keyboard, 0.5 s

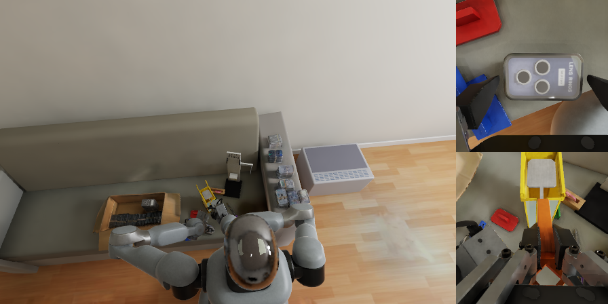R -114 1316 494, -32 75 58, 88 0 48, 14. L -180 1488 425, 8 96 28, 95 0 -31, 98. Camera 1534, -2 83 56, 100 3 0

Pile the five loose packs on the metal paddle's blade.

R> x14 L> d1 f29 w7
